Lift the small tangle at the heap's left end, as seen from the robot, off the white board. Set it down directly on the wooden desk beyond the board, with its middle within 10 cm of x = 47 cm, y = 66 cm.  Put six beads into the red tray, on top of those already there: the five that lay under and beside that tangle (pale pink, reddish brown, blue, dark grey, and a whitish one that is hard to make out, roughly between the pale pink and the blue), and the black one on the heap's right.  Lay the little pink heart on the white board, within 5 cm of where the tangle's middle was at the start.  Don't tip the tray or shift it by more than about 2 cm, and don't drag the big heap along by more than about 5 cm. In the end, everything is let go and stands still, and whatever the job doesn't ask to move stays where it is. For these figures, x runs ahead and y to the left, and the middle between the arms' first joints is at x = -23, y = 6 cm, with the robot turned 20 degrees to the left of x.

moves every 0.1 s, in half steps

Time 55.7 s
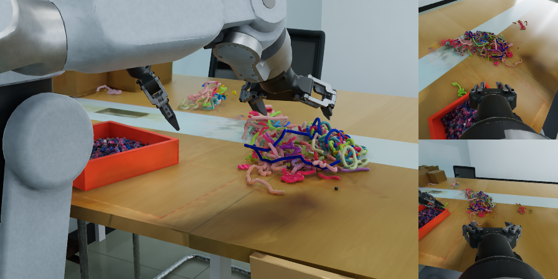C516 R536563502535560572591497458102e438520394 L487585569551585506517497401043e377498615

L619540492506532490500
L615542494505532489500
L587548501503520495500e580488493
L566548511504508498500e574484492
L549544512
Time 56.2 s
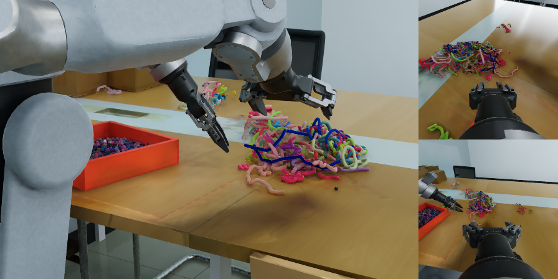C516 R536563502535560572591497458102e438520394 L511595565558581497496500400043e396498613

L537544512
L519528507
L503512507e510494499
L500502504e506490502
L502500504
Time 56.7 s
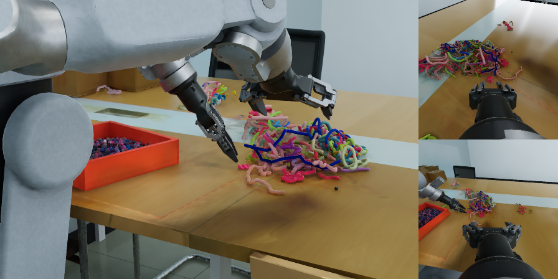C516 R536563502535560572591497458102e438520394 L515600566558582498496500400043e401499611

hold
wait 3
L514512504
L528524504
L523528505
L512526503e524498492
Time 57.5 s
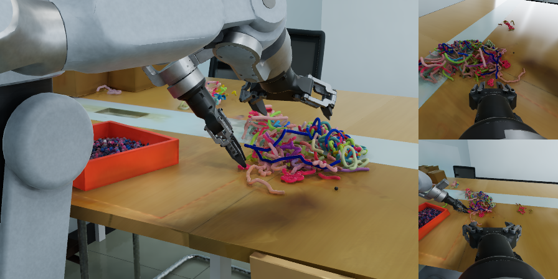C516 R536563502535560572591497458102e438520394 L519603566558581498496500400043e404501610

L505516503499500502460e518488497
L502504504502500501460
L501500506502500501468
L499502497500500500478
L500500500500500500478
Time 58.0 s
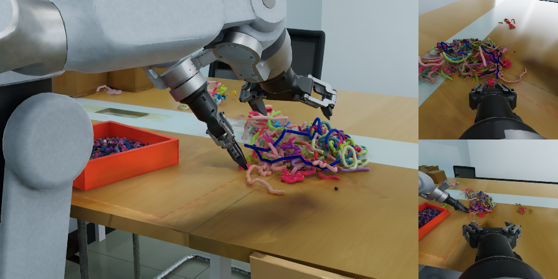C516 R536563502535560572591497458102e438520394 L520605567557582498496500400022e406499610

L499500502500500500478
L498502499
hold
L483480501
L467458500
L460444527500496500490
L460442545498490499490
L465452586501482498490
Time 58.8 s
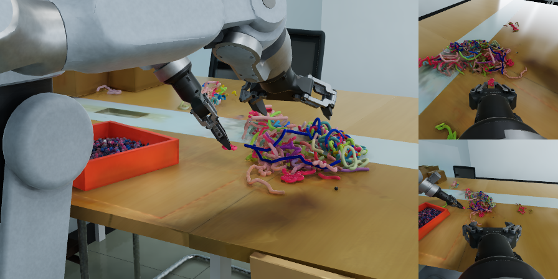C516 R536563502535560572591497458102e438520394 L511596573557582500501500400022e397493614

L470464604501480498490
L475472622501476498490
L479476624498474499490
L487484626500474500490
L491492631501474498490
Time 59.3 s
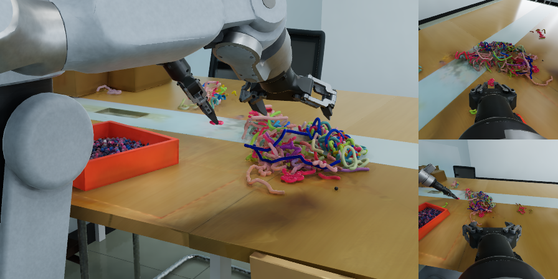C516 R536563502535560572591497458102e438520394 L504590605556582513523500403022e384488617

L500504632501476498490
L505512635500474500490
L508518633500474500490
L510524631502474501490
L507528606502478501490
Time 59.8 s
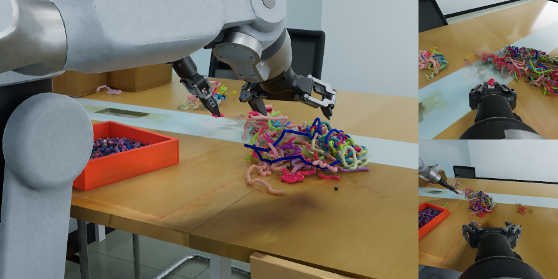C516 R536563502535560572591497458102e438520394 L506594637551582525544500410022e386489617

L507526582501482498490
L501532550500490500490
L500536531
L499538516
L495540511
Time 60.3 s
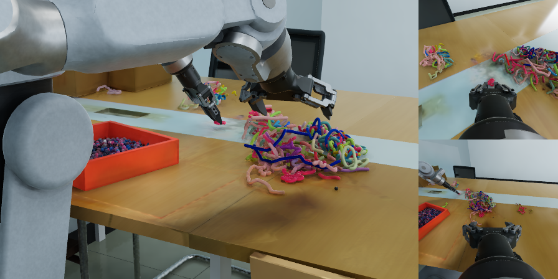C516 R536563502535560572591497458102e438520394 L506601647550582528549500413022e390493615

L497524505
L499508502
hold
hold
R510518514495506504460 L502498501501500498520
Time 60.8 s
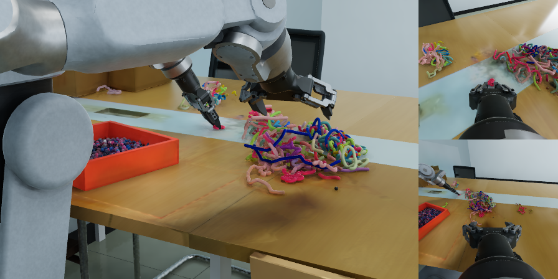C516 R536563502535560572591497458102e438520394 L506604647550582528549500413022e391494615

R520536529490510508460 L502498501501500498520
R531552555485514512460e677462444 L497482498498500499517
R541568566480520516460e774412429 L493464496498500499506
R538604567467522522460e833402474 L484450499
R542626569461526525472e823446547 L474448496
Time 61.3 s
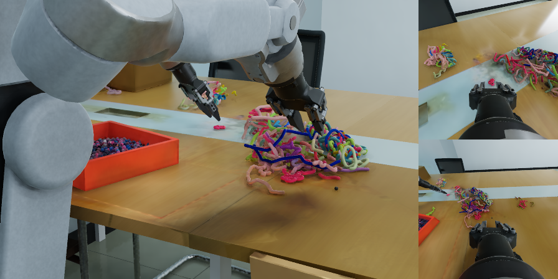C516 R544572514538568563584502446032e472516388 L504598647550582528549500413041e387492616

R551628565457528523488e783484602 L448446496
R559622556457528520500e726510633 L430438494e423452510
R557590541468520510500e641520615 L424438493e416450506
R549558535482510505500e572524581 L429442489
R527540529493504503500 L446456488
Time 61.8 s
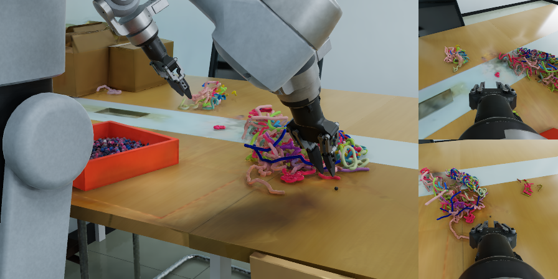C516 R554595527536586537573499432021e515519411 L486584647550582528550500413041e367481618

R518534521 L463468491
R507522511e516496512 L483482494
R503508502e517484503 L494494498
R504500498
hold
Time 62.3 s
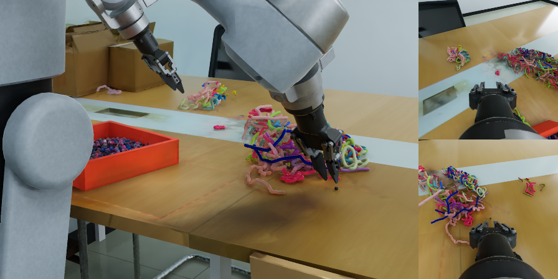C516 R556599530536586536572499431021e518520414 L482581646551582528549499413041e362479617

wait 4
R502502504
R506504506
R506506509e524480508
R506506506e531468508
R510504504
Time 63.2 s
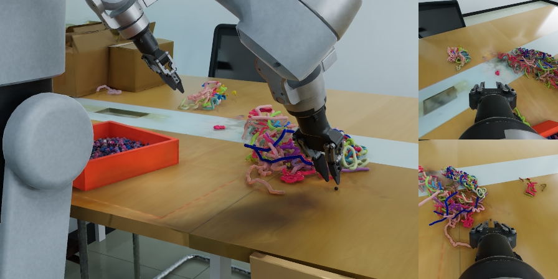C516 R557600531536586536572499431021e522517416 L482580646551582528549500413041e362479617

R507506504
R506508506e520482510
R504506505e525474509
R504506500
R500508500
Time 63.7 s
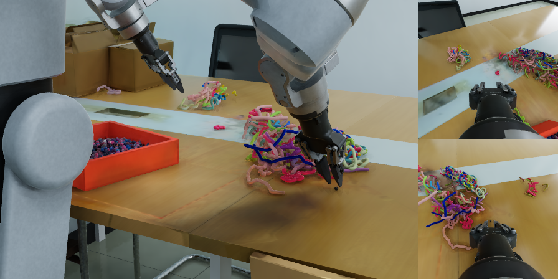C516 R558602532536586536572499431021e525514418 L482580646551582528549500413041e362479617

R500510500e512484503
R499508502e516480505
R503506499
R500506500
R500508500
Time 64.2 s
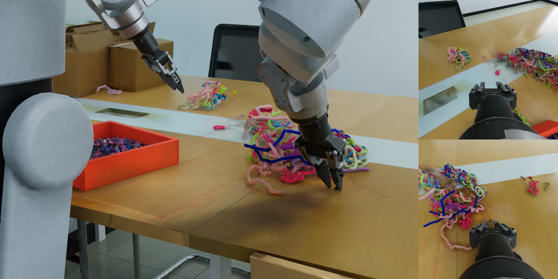C516 R558604532536586536572499431021e527512419 L482580646551582528549500413041e362479617

R500508500e511488505
R500508500e513484506
R501508498
R499510497
R500500500
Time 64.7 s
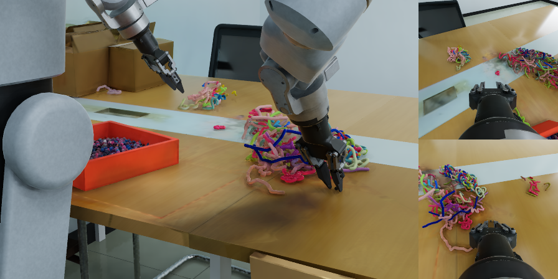C516 R559604533536586536572499431021e529510420 L482580646551582528549500413041e362479617

hold
hold
hold
hold
R501502503
R502502504503500499500
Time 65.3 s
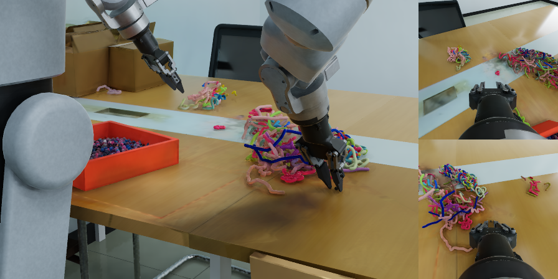C516 R559604533536586536572499431021e529510420 L482580646551582528549500413041e362479617

R502502501503500499480
R500504496500500500480
R502502497498500499489e510488504
Re510488504
hold
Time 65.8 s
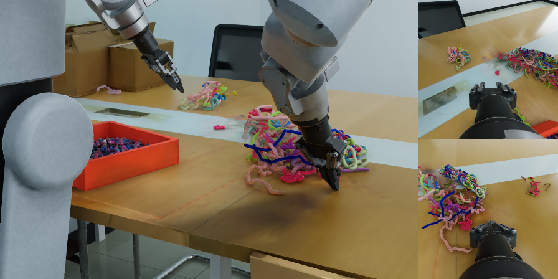C516 R559604533536586537572499431006e530509420 L482580646551582528549500413041e362479617

hold
hold
R498474499499494502496
R498448499499490502496
R485408512500484500496
R465386523498478499496
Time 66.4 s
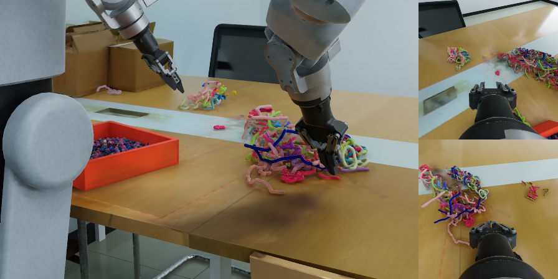C516 R556594532531588537578498437006e532503419 L482580646551582528549500413041e362479617

R434394537501474498496
R410414545501474498496
R385454548499474502496
R377478557501474503496e517528548
R368496552498476503496e521528560
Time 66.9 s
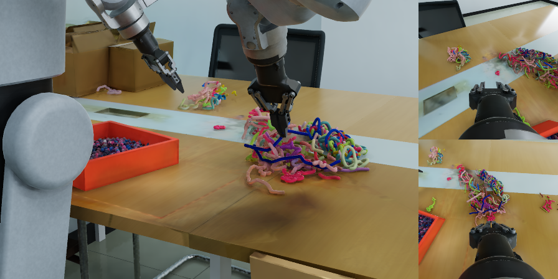C516 R532581542523589540590497456006e534504425 L482580646551582528549500413041e362479617

R374496550499476502496
R370498553499474502496
R370500548499474502496e518532587
R369498550499474502496
R373500548496474502496
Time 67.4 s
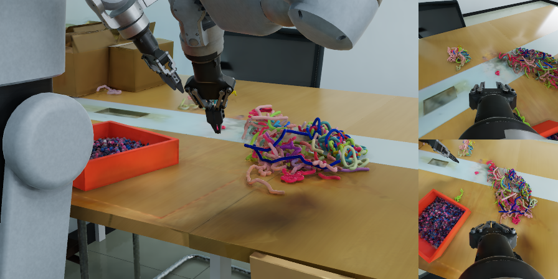C516 R501582554514590541597497475006e537514445 L482580646551582528549500413041e362479617

R370500548498474503496e502534610
R378500548499476502496
R377502545497476501496
R376502547497476501496e481522625
R387508545497476501496e480508618
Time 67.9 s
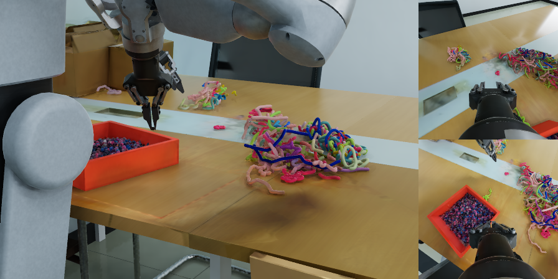C516 R469583565503591541600498497006e534523473 L482580646551582528549500413041e362479617

R402514540497478501496
R421530531497482501496
R435540525498484499496e482492569
R450542516497488501496e494480562
R466536516498490499496
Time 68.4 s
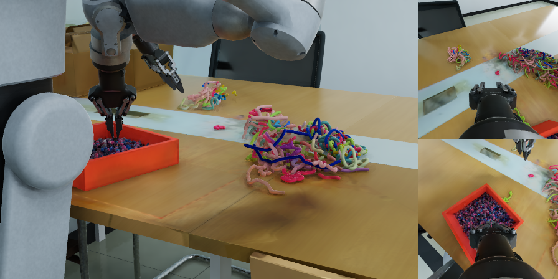C516 R451590571496592539599500510006e529523490 L482580646551582528549500413041e362479617

R486520510
R496506502e502490515
Re505488510
hold
hold
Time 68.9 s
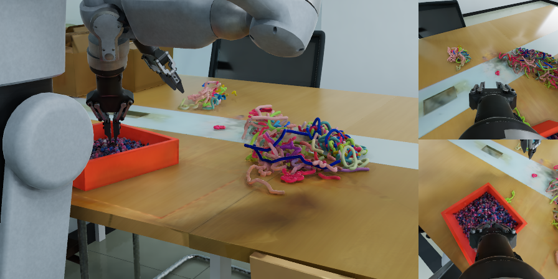C516 R450593573496592539599499512006e528522493 L482580646551582528549500413041e362479617

hold
R500498500501500498515
R500496500501500498515
R507474497500498500512e524452522
R514452492e536432522
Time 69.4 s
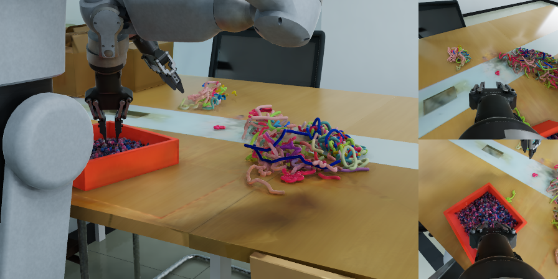C516 R450590572495592538599500512019e531517494 L482580646551582528549500413041e362479617

R548430488
R565424472
R580428470e560412446
R584440468e558404435
R572460472
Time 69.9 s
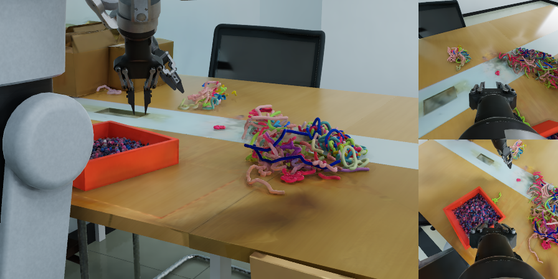C516 R465575566495592538599500513019e543499485 L482580646551582528549500413041e362479617

R550472477
R522486488e513464482
R508492498e506474502
hold
hold
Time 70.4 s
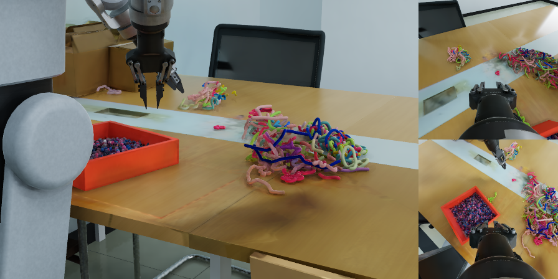C516 R471572563496592539599499513019e546492480 L482580646551582528549500413041e362479617

hold
hold
hold
hold
hold
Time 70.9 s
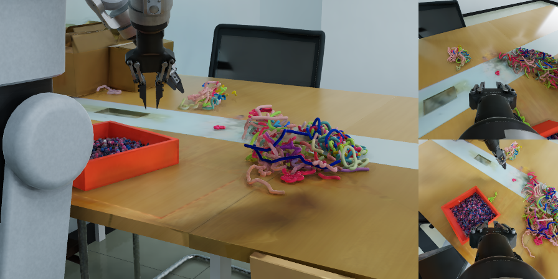C516 R471572563496592539599499513019e547492480 L482580646551582528549500413041e362479617

hold
hold
hold
hold
hold
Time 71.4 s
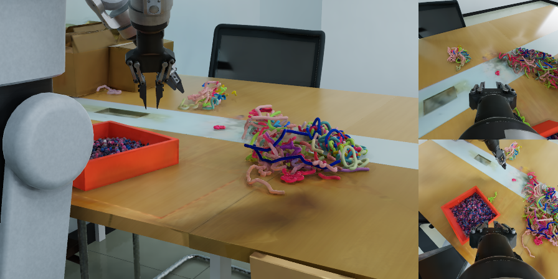C516 R471572563496592539599499513019e547492480 L482580646551582528549500413041e362479617

done
